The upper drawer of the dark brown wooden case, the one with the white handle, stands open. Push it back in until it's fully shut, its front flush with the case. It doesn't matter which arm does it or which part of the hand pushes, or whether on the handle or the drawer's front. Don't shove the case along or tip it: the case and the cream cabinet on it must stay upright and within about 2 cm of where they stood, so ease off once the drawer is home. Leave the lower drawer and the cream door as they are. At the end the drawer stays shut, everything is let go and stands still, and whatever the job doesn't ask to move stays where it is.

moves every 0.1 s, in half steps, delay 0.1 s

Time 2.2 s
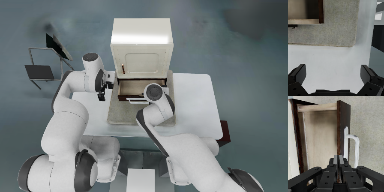C560 R502715380500588548501548412002e554642245 L431718382498600500498500400085e429633264

R484498503
R484500503504500501499
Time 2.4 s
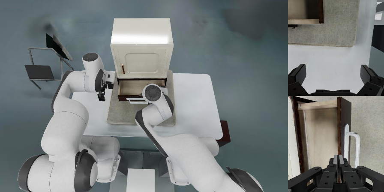C560 R501715380499587550501550413002e554642245 L431718382498600500498500400085e429633264

R484500503504500499499
R489500504
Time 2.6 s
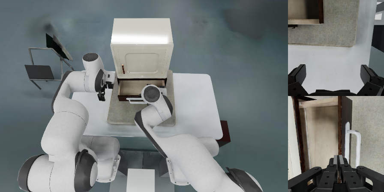C560 R499715380499586551501551414002e553642245 L431718382498600500498500400085e429633264

R497500503
hold
